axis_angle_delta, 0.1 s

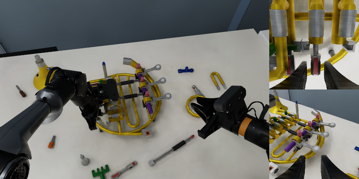R 267 -191 198, 77 49 -42, 54 -84 1, 21. L 352 106 73, 1 -12 -99, -100 -5 -1, 24. Camera -5 37 736, 54 -9 -83, -17 -99 0

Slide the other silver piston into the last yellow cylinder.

right position: 0.0 0.0 0.0; rotation: -0.85 -0.52 -0.03 0.1; gripper: 2.1
left position: 0.1 0.1 0.4; rotation: -0.10 -0.62 -0.78 0.2; gripper: 2.4
